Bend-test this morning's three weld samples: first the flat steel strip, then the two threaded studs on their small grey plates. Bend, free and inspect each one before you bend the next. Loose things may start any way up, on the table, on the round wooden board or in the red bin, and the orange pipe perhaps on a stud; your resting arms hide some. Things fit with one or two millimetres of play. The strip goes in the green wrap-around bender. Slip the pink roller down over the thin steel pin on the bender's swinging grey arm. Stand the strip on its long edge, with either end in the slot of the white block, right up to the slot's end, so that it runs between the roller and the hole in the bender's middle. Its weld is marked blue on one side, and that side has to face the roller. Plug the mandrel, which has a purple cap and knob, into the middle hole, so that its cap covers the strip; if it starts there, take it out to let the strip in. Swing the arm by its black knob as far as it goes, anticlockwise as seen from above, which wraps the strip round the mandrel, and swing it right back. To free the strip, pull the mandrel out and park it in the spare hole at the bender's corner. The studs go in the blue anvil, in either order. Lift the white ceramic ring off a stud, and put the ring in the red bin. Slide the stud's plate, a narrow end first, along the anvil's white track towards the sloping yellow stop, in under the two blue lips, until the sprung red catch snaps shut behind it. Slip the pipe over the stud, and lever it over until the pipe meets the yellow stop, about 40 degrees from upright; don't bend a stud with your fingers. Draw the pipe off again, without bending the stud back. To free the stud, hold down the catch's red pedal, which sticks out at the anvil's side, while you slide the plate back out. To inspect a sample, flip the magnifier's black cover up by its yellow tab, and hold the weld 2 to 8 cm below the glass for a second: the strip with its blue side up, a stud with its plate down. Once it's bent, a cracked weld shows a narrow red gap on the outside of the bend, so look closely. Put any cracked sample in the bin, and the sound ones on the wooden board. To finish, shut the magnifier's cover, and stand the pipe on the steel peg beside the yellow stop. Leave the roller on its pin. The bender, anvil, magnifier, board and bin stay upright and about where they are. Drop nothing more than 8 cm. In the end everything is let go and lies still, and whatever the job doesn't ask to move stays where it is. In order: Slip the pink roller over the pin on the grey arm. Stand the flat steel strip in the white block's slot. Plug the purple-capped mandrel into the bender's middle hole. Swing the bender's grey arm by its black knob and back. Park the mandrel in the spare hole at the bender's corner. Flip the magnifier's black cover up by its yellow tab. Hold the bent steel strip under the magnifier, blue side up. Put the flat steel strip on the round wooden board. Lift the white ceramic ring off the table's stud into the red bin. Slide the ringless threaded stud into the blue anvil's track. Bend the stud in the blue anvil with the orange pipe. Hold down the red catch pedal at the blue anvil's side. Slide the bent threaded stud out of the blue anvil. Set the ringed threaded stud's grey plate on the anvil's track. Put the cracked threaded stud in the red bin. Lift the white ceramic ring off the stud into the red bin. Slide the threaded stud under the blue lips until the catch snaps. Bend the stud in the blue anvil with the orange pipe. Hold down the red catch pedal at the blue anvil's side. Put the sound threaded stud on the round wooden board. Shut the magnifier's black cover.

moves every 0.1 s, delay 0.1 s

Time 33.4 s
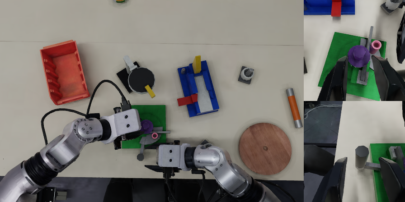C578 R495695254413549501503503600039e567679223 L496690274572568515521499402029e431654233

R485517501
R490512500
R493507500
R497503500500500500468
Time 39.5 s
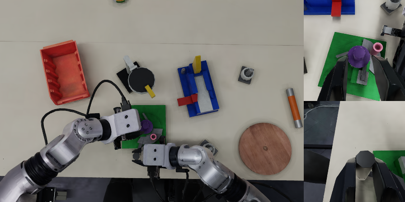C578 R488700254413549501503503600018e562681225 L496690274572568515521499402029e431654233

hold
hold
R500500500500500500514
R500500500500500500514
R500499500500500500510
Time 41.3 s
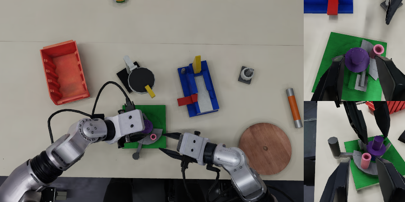C578 R508689266412540527530503595030e570679215 L498695274572568513521497402037e433657234

R509507512500505501500 L504508503
R505504505 L503504502501500500470
R503503502 L503501502501501500470
R502502501 L502500501501501500482
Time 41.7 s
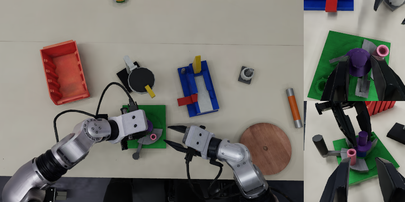C578 R510690268413539530533503594030e570679215 L499697275572568515522498402017e434659235

R502502500 L502500500500501500491
R502502500 L502500500500501500491
R501502500 L502500500500501500491
R501502500 L501484500
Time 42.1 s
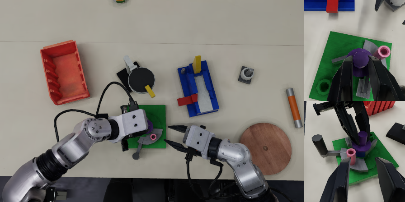C578 R510690269413539530534503594030e570679214 L499697275572568514521498402017e434658236

L501468500
L497471504500497497490
L492486509500495494490
L482498519500488495490
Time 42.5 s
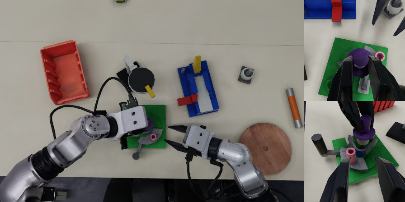C578 R510691269413539530534503594030e570679214 L498690276573567515523497403017e434656236

L474500529501482498490
L474499527501482501490
L477499521500485502490
L484500513499490503490
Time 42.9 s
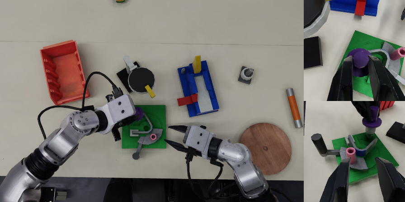C578 R510691269413539530534503594030e570679214 L491690284569567529540498409017e433656234

L489500508499493503490
L494498504500497502490
L498497502
L499496502
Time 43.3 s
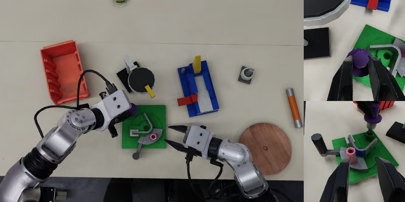C578 R510691269413539530534503594030e570679214 L488691286565569531545498411017e433656235

L499496502
L499497502
L499497501
L500498501
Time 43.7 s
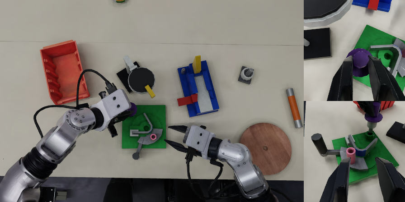C578 R510691269413539530534503594030e570679214 L488691286565569532545498411017e433655235

hold
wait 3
L499503500
L499506499501500501490
L499508499
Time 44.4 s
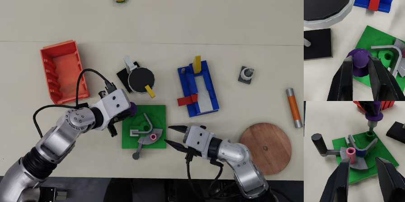C578 R510691269413539530534503594030e570679214 L488690286566568532545498411017e433655234

L498511499
L500511499
L500512499
L500510499
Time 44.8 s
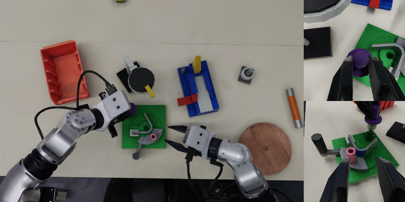C578 R510691269413539530534503594030e570679214 L488693286565568533545499411017e433656234

L499510499
L500511499
L500511499
L500508499
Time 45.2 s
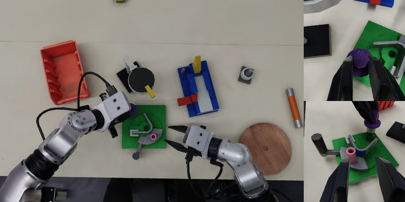C578 R510691269413539530534503594030e570679214 L488695286565568533546499411017e433657233

L500505499
L500504499
L500504499
L500503499
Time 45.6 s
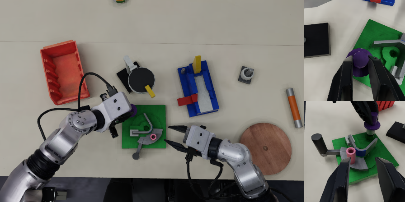C578 R510691269413539530534503594030e570679214 L488696286565569533546500411017e433658233

hold
hold
hold
hold
R494494517501498501469 L500500500500500500514
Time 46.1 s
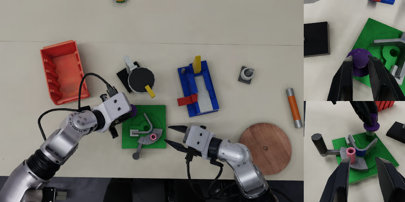C578 R510691269413539530534503594030e569679217 L488697286565569533545499411017e433658233

R488489534501497503469 L500500500500500500514
R485488540500497504483 L493487496500500500511
R487493535498497504500 L486475492
R490494528499498503500 L489477492
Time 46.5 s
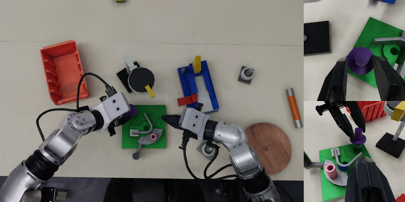C578 R506687281411536528531502595000e566678227 L485694285564570533546501411029e432656232

R492494523 L498487496
R494495515500499502500 L501495499
R495496511 L500498499
R491499510 L500498499
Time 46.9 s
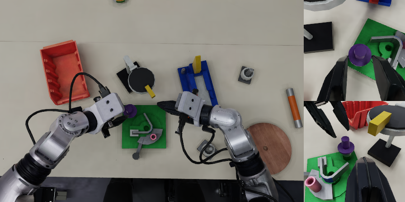C578 R504686288410535527530503595000e563677234 L484691285565569533546500411029e430654231

R486501512 L499498500
R484504514
R484505514
R489502509
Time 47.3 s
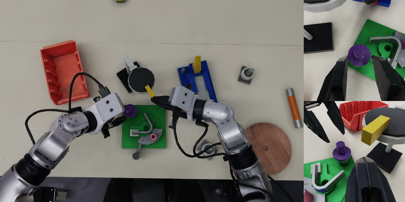C578 R499688291410534526529503596000e560676237 L484690284565569533545500411029e430654231

R495499505
R499485501
R500473499
R499463499
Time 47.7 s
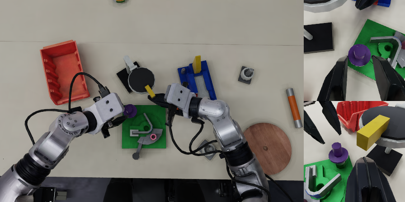C578 R498686292410535526529503596000e559675239 L484690284565569533546500411029e430653231

R499461501
R496462505
R495463507
R492466511
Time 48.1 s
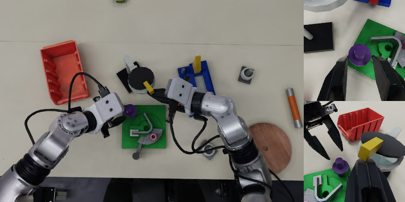C578 R498674293410535527529502596000e559671244 L484690285565569533546500411029e430653231

R490468513
R488472517
R487475519
R485479522
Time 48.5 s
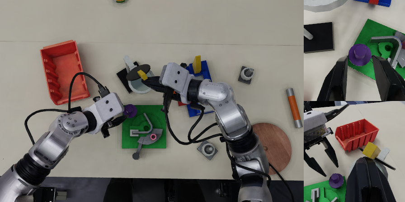C578 R494664298410534527529501596000e555665251 L484690285565569533546500411029e430653231

R484482524
R484487525
R485491524
R489494519
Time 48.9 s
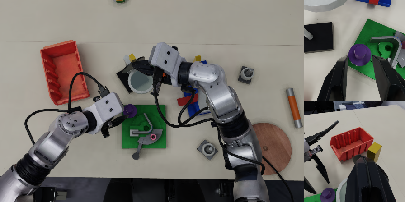C578 R488660306410534526529503596000e549658256 L484690285565569533546500411029e430653231

R492495514
R495495507
R496494503
R497493501
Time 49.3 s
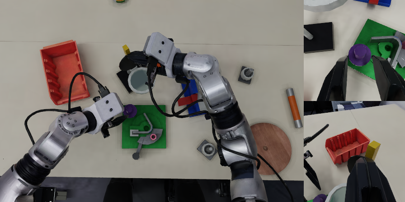C578 R487661310410535527530504595000e546655258 L484690285565569533546500411029e430653231

R497492500
R497492500
R497491499
R498494500
